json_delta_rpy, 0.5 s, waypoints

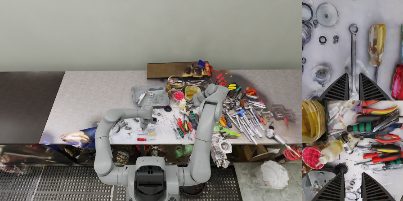R 585 -309 217, 16 35 -92, -98 -5 -19, 36. L 463 83 16, -2 15 -99, -100 -1 2, 22. Camera -126 -15 1429, 53 2 -84, 1 -100 -2

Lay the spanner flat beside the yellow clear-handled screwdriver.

{"right": {"position": {"x": 0.3, "y": 0.2, "z": 0.1}, "grip": 0.31}, "left": {"position": {"x": 7.4, "y": -4.9, "z": 1.1}, "rotation": {"roll": -0.5, "pitch": -1.3, "yaw": -0.5}, "grip": 0.31}}
